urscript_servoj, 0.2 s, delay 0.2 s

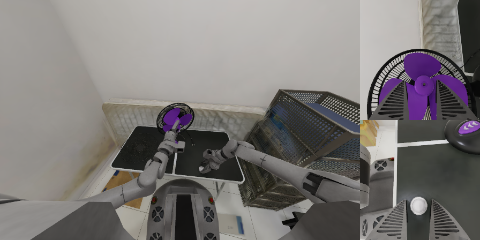R joints -54 -47 -47 -88 0 -25 50, 282 -148 28, 9 43 -90, 98 -21 0, 56. L joints 66 39 58 -112 59 42 9, 441 40 320, 96 -28 -6, -5 5 -100, 69. Base. Camera -108 24 811, 78 0 -62, 0 -100 0
servoj([-0.9454, -0.8148, -0.8168, -1.5423, -0.0080, -0.4346, 0.8664]) # right
rq_move(137) # right
servoj([1.1598, 0.6868, 1.0131, -1.9501, 1.0372, 0.7407, 0.1609]) # left
rq_move(108) # left
set_base([0.000, 0.000, 0.0000])

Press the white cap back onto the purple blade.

servoj([-0.9393, -0.7921, -0.8294, -1.5003, -0.0201, -0.4156, 0.8579]) # right
rq_move(156) # right
servoj([1.3166, 0.7268, 0.8777, -2.1381, 0.7989, 0.6978, 0.2751]) # left
rq_move(107) # left
set_base([0.000, 0.000, -0.0002])
